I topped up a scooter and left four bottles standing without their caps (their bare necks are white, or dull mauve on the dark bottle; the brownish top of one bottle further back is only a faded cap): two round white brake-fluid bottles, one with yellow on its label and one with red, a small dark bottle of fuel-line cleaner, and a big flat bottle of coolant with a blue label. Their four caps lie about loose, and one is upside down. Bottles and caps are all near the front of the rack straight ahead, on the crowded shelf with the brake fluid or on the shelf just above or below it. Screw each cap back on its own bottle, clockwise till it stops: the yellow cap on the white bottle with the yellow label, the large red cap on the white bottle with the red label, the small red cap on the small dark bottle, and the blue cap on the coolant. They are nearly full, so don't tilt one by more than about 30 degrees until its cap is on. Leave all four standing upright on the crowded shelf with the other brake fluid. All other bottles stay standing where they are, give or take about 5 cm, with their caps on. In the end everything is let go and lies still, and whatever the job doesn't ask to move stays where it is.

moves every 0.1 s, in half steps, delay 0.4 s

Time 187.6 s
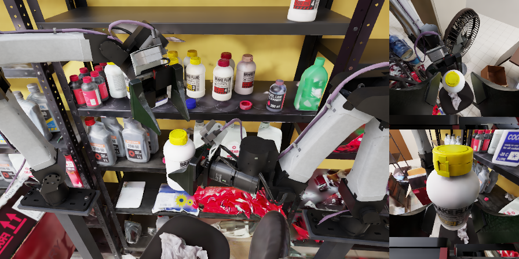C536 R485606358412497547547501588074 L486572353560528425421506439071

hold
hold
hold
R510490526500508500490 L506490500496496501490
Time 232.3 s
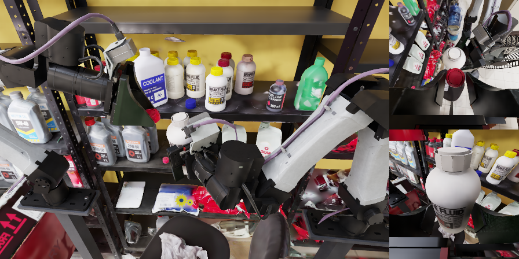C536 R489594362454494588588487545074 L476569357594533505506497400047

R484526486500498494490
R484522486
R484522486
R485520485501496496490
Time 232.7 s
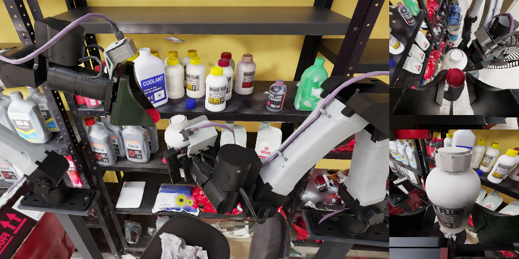C536 R488595361454494589588488545074 L476569357594533505506497400047

R491516490
R497508497
hold
hold
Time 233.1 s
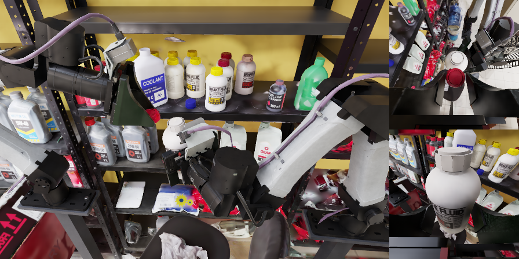C536 R487597360454494589588487545074 L476569357594533505506497400047

hold
hold
hold
hold
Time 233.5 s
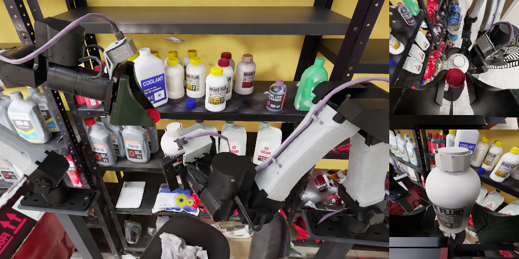C536 R486599359453495588588485546074 L476569357594533505506497400047

L524498495501500498490
L545498491505500496490
L569496487507500494490
L577492487506498492490
L564480490507498488490
L539478497505498488505
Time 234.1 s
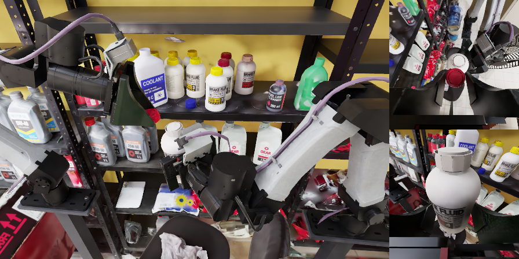C536 R486598359453495588588486546074 L476569357594533505506497400047

L521484500504498491500
L516492500504498491500
L518500499504498493500
L516512500505498495500
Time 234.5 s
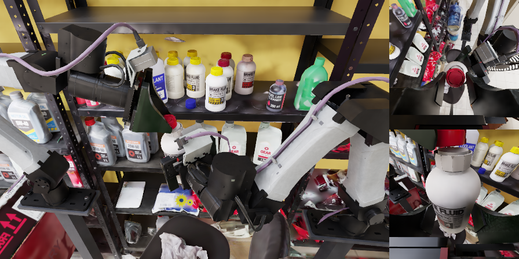C536 R486599359453495588588486546074 L485572355594534505506499400047

L516518500505500495500
L516518498
L512518499
L508522500
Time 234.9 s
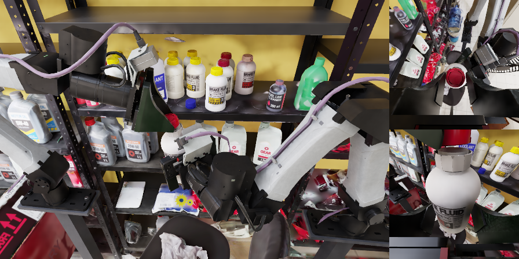C536 R486598359453495588588486546074 L486572355595532506507499400047

L506528500
L506532498505500505500
L506534500505500505500
L504528501505500505500
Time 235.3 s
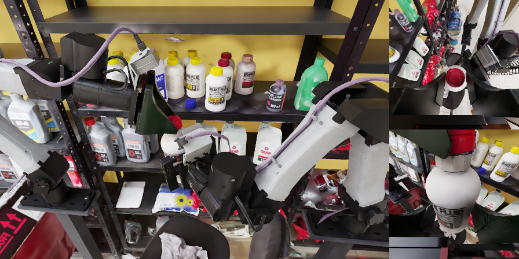C536 R486598359453495588588486546074 L488572355596528506507498400047

L504526501505498505500
L504520501504498505500
L504520501504498505500
L505520503504498505500
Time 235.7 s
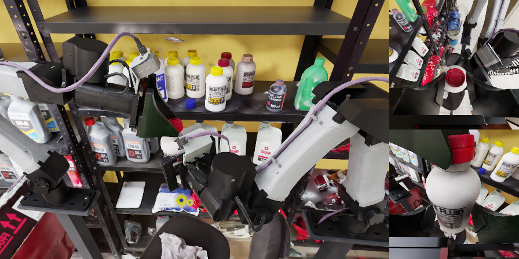C536 R486598359453494588588486546074 L488574355596528505506498400048

L504520501504498505500
L505520503504498505500
L503520503504498505500
L502518501504498505500
L501516502
L499514502
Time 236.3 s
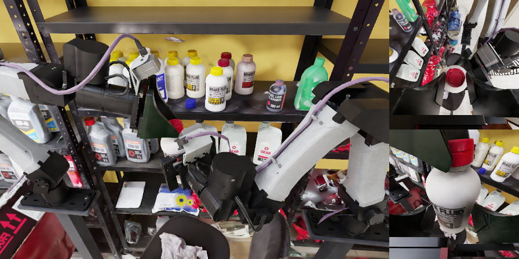C536 R486598359453495588588486546074 L489575355596527506506498400048

L498512501
R498498499 L498510501
R498496499 L498510501
R498496499 L498510501
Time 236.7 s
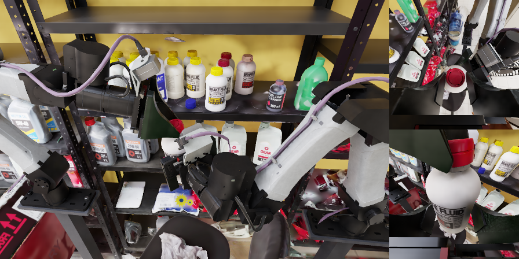C536 R487599359453495588588486546074 L489575355596527507507499400048

R498496499 L498510501
R498496499 L498510501
R498496499 L498510501
R498496499 L498510501
R498496499 L498508501
R498496499 L498508499
R498496499 L498508499
R498496499 L498508499
R498496499 L498508501
R498496499 L498508501
R498496499 L498508501
R498496499 L498506499
R498496499 L498506499
R498496499 L498506499
R498496499 L498506499
R498496499 L499506498
R498496499 L500504500
R498496499 L500504500
R498496499
R498496499 L499504498
R498496499
R498496499
R498496499
R498496499
R498496499
R498490499500500506490 L489520491501514512500
R498484499499500511490 L477538484504526522500
R498484499499500513490 L476538475504540522500
R500484500498502515490 L476530474501548518500
R500484500496502516490 L475530472501552518500
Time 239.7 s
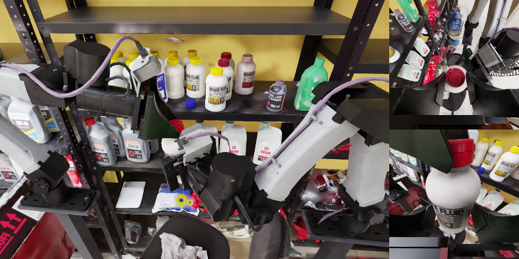C536 R487599359454495588588486545074 L489575355596527507507500400048

R500484500496502516490 L473530470501552518500
R500484500496502516490 L473528472500552516500
R502486501496504516490 L476526474500550515500
R498488499496496514490 L480518474501550512500
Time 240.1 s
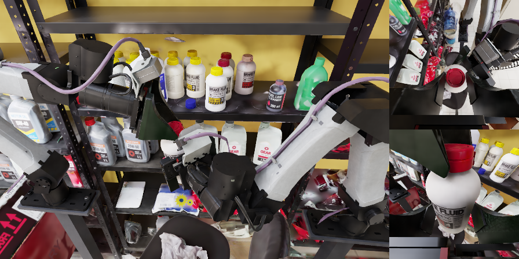C536 R486599359452495588587484546074 L489576354596529495494503400048

R491492496493486512490 L483512476500548508500
R487496491492474508490 L485508477502548506500
R487498489491462505490 L488502480502546501500
R490496488492456500490 L491490482504546499500
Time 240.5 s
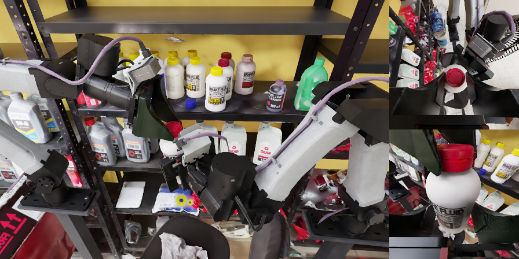C536 R486599359451494587587484547074 L488576353592530476473506404048

R493490490492454500490 L495478489507544494500
R493490490492456500490 L493476490507542494500
R492492488493456498490 L491478490507542494500
R495492489494458500490 L490480493507540494500
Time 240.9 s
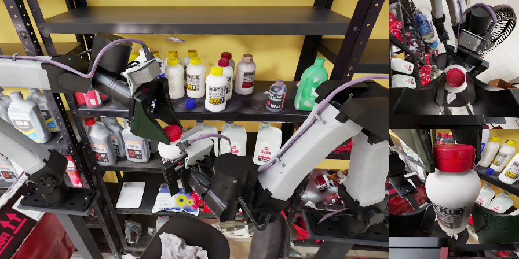C536 R484600357442496581581487557074 L487578351585532458453507412048

R497488490492460502490 L492478494506538492500
R499486490495464504490 L493478496506536490500
R499482490495468505490 L493476496506532490500
R500476492496472507490 L495476495504530491500
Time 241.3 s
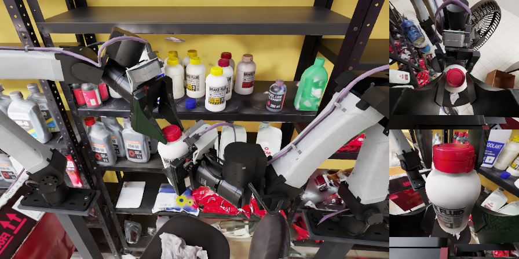C536 R484600356426500567567489574074 L486578350574534443437509423048

R500470494496474509490 L495470495504528491500
R503468495499476511490 L496468495503528489500
R503468497499478513490 L496466495503526489500
R503468497499480513490 L496466495501524487490
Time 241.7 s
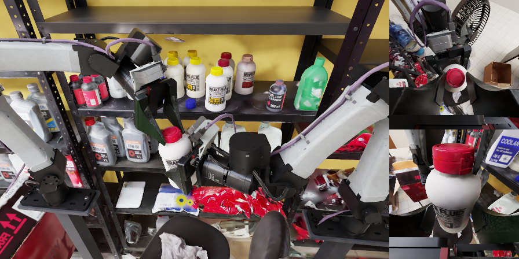C536 R484602356416505554553491584074 L486580351564538433425509434048

R502464493500480515490 L496464493500524485490
R505462495500480515490 L498458494500524484490
R504460491500478515490 L499456490498526484490
R502460491500484516490 L503456487496520485490
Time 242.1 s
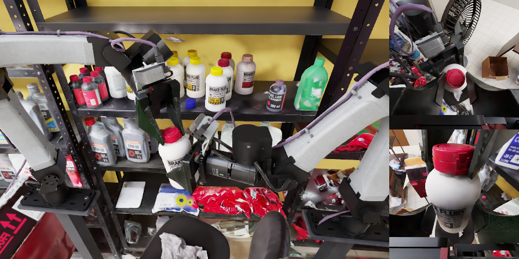C536 R484603356410508543543494590074 L485581351555540427418509444048

R501460487502490516490 L504456486495512483490
R497460482502490516490 L502456479493510483516
R497460482502490516490 L502456479493510483516
R501462487502494516490 L503456482495508483512
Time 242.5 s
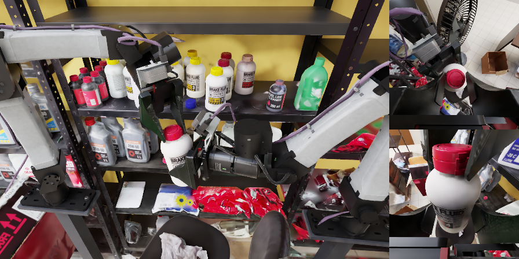C536 R485603358408509539539495592074 L486581354549543425414510449047

R505470505502506514490 L509454489496506480500
R508474514501510512490 L510454493498506478500
R509474518501512512490 L512454492498504478500
R509476518501512512490 L513456494498504480500
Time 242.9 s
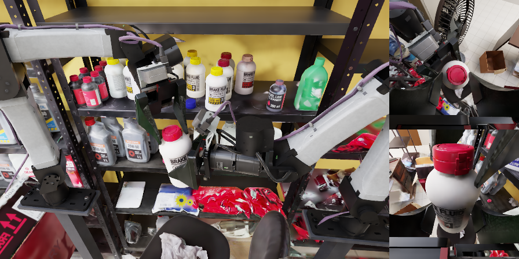C536 R484602355405508531531496595074 L485581353547543423413508452062

R508480521499514513490 L509448495498502484500
R508484521500514515490 L503442495499502488500
R505490519501512510490 L498452494498500492500
R505496519500516508490 L497464497497496497500
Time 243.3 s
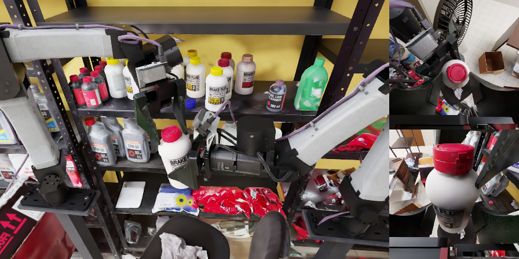C536 R483601354405507529529496596074 L485580352546542422412508452063

R505502519500518506490 L495474497496492499500
R508504521500520506490 L498470499496490499500
R508508521501520504490 L500464500497488497500
R505512519501518502490 L500468500498490494500
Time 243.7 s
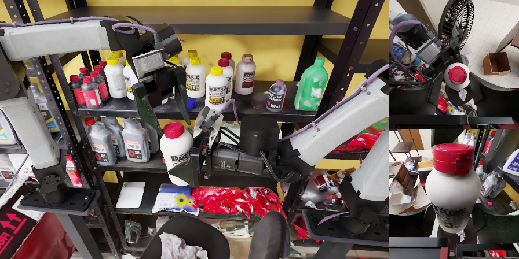C536 R484599355405504531531496595074 L487574352548539422413514453063

R505516517501520502490 L500470500498488494508
R504520515502522499490 L498470501498484494508
R504524515502520499490 L496476501499484496506
R502528516501518498490 L498484501499488498500
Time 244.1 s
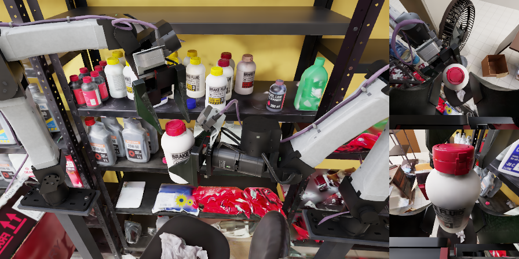C536 R485598356407502536536496593074 L487572352550538422414511450063

R501530518501514496490 L501492504501490498500
R500534516500512494490 L504500505502492499500
R500536515500510494490 L501502504502492501500
R497536513500508494490 L499498504504494499500
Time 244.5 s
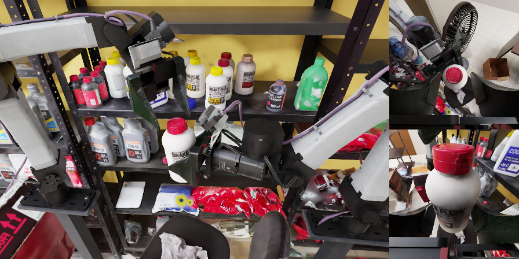C536 R485596355409500540540496591074 L486569352554536424417512446070

R499532511498506494490 L499498502504496499500
R500520506
R501504504
R501494502
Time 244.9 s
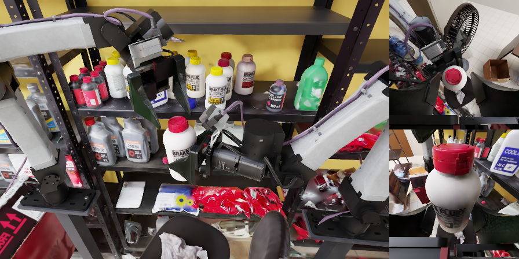C536 R485597357410499544544496590074 L487568352556535425418512444071

R499494502
R498494501
R498494501
R498494501
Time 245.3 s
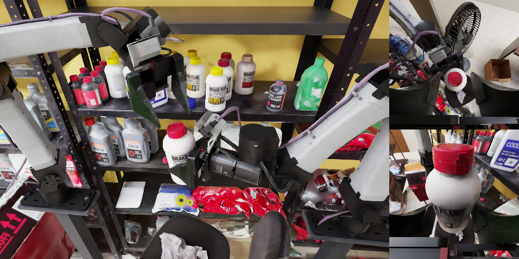C536 R485601358411502546546494589074 L487567352558536426419513443071

R498494501
R498494501
R498492501
R500490500
R499490498
R517482522502508506490 L485500504501490502479
R534476547504516505490 L469500509501478504479
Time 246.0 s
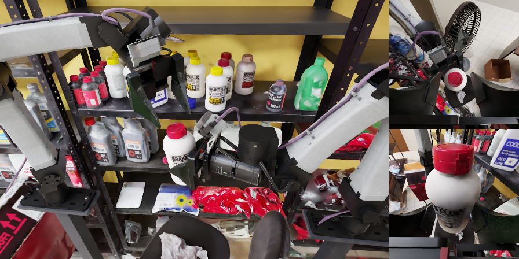C536 R485601358411503546546494589074 L487568352558536427419513443071

R550466565504522507490 L458496512502468506487
R544456560505520511490 L473488514503474503500
R549440563506524513490 L492500525503472503500
R550438561508524514490 L505522538502468508500
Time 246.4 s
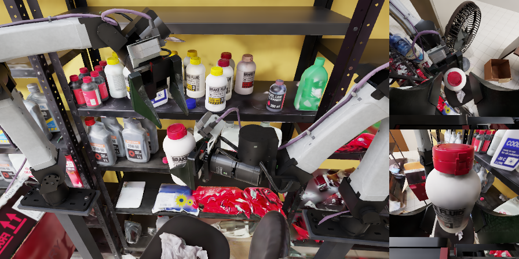C536 R486602358411504546546494589074 L485569352558537427420512442057

R561440568510526512490 L505538548501462510500
R549454557508522508490 L506520542502468506500
R552454560508522506490 L511516547502468501500
R554454560508522506490 L517520551502466501500
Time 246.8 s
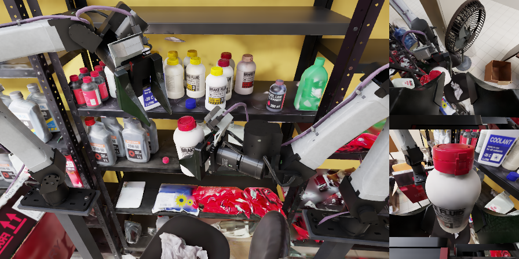C536 R492601367417503555555494583074 L479568352565538435426512433050

R564454565508524506490 L515534560504460505500
R551462550507520504490 L516522550503468503500
R551466550507520502490 L517522551504468501500
R554470551506520500490 L520524557504464499500
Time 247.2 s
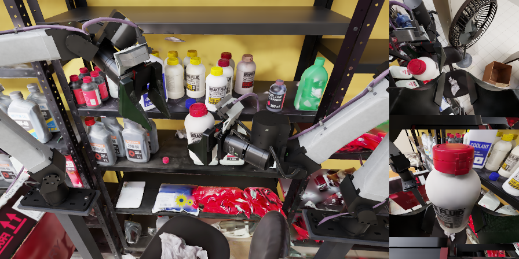C536 R499597376423499564564495576074 L479573356572542444436509424050

R565466561506522500490 L518536565504460501500
R552470546506518498490 L519522553504468499500
R552468544506518500490 L520520557504466499500
R554470545506518498490 L523522560505464496500
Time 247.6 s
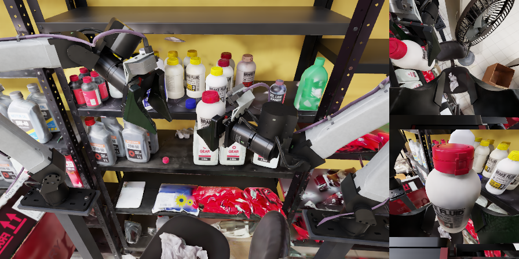C536 R506593385432495573573496568074 L479579362577546455446507416050

R561470555506520498490 L521534569504460499500
R552474544506516498490 L518520557503468497500
R551472542506516498490 L521518559505466496500
R551470542504516499490 L522524562505464496500
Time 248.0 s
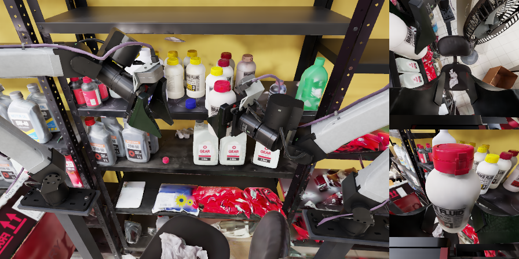C536 R514590393440493580580496559074 L480585366580548465457506410050

R560466552504520501490 L521538569504458499500
R549466540504514501490 L519526559503466497500
R545462541507514502490 L522524562505464496500
R544456544507514502490 L523530566505462496500
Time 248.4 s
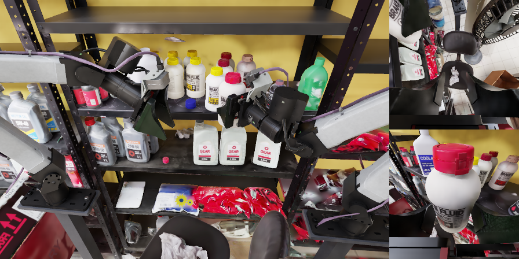C536 R523588403451492587587496549074 L482592373583551478471505404050

R553450554507516504490 L521546573504458499500
R541450542507512504490 L519536561502466499500
R534448547508510506490 L518532564503464497500
R527444553508510508490 L518530565505462496500
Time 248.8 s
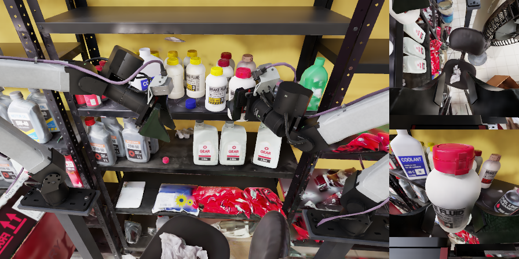C536 R532588411461492592592496538074 L483598379585552490485506401050

R533444565510512507490 L516544570503456497500
R523452554508508506490 L515532560503464497500
R501476549507500504490 L514538565503460497500
R479490550508492506490 L514542573505454495500
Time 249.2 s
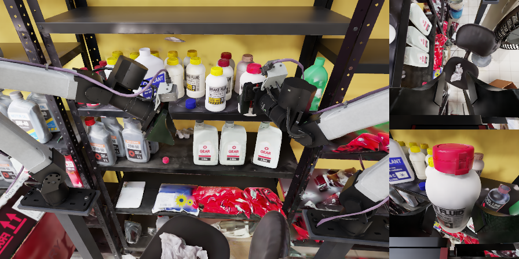C536 R541587418473492596596496527074 L484605384584554502498506400050

R471486546508490506490 L513542567505458495500
R473480551510488507490 L507550571505452495500
R476466557516490512490 L509546576506448492500
R475450553519492515490 L511536568506454492500
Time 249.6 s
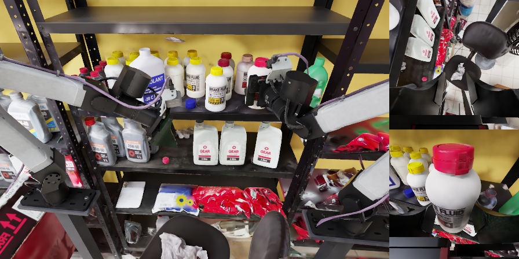C536 R548586426482492598598496518074 L484611389582556512511506401050

R475442559521492515490 L507542569508452492500
R475434565520492513490 L504544572510448491500
R476430561520492513490 L503536563508456492500
R479446558518492512490 L499544563508452492500
